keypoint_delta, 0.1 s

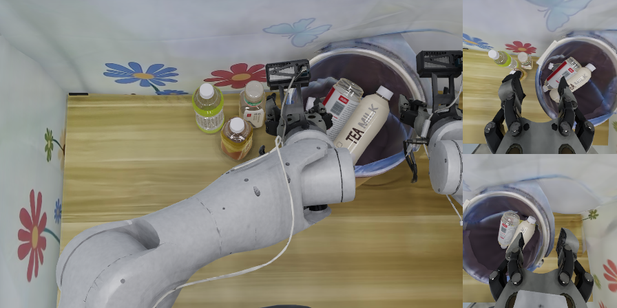R 338 968 340, 0 74 68, 100 0 0, 69. L 113 968 328, -3 73 68, 99 -7 11, 68. Camera 1283, 0 97 24, 100 0 0

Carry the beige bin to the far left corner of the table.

R500528500515499502488499501 L501529500488502497512500499
